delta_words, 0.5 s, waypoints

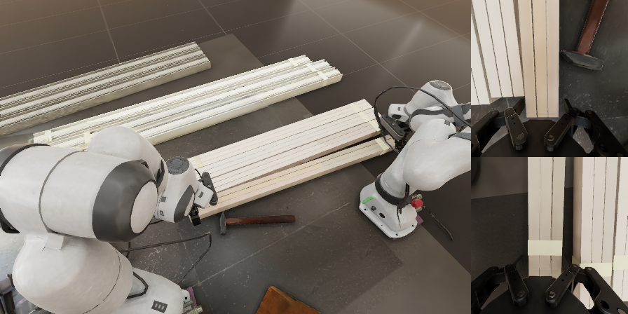R 697 956 717, -8 100 -1, -36 -2 93, 88. L -163 955 388, 0 100 1, 34 1 -94, 88. Camera 979, 0 83 56, 100 0 0

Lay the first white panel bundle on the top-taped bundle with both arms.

R right 11 down 3 away 3 cw 1 tipright 2 open 1 L right 2 down 3 away 5 tipaway 0 close 1
